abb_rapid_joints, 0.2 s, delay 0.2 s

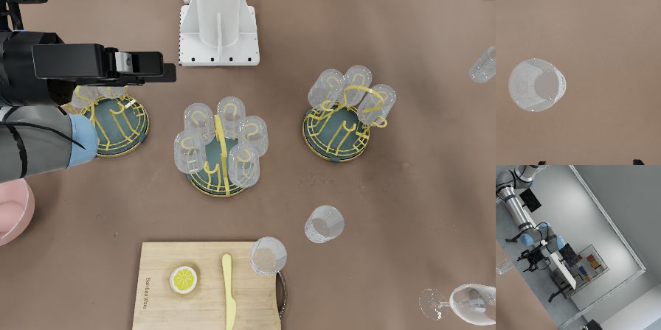R joints 61 -36 62 36 128 -5, 594 -65 539, 1 100 0, 58 -1 81, 87. L joints -86 -81 -96 -94 -134 -88, 415 837 185, -7 4 -100, 99 -9 -7, 79. Camera 834 -16 815, -40 9 -91, 7 100 7
T_ROB_R: MoveAbsJ [61.4,-35.6,62.4,36.0,128.2,-4.6], vmax, fine, tool0;
T_ROB_R: g_MoveTo 87.3;
T_ROB_L: MoveAbsJ [-85.5,-81.0,-95.7,-93.7,-134.4,-88.5], vmax, fine, tool0;
T_ROB_L: g_MoveTo 79.3;

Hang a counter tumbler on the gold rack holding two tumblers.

T_ROB_R: g_MoveTo 87.6;
T_ROB_L: MoveAbsJ [-91.4,-78.1,-90.0,-96.7,-136.3,-84.7], vmax, fine, tool0;
T_ROB_L: g_MoveTo 78.6;
